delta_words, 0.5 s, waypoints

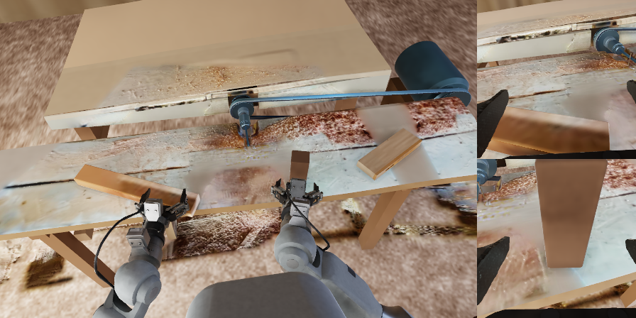R 124 838 559, 17 44 88, 98 0 -19, 100. L -261 789 518, 4 24 97, 100 -1 -4, 100. Camera 937, -5 79 62, 100 7 0

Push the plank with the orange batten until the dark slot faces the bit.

R right 9 down 18 away 47 tipaway 0
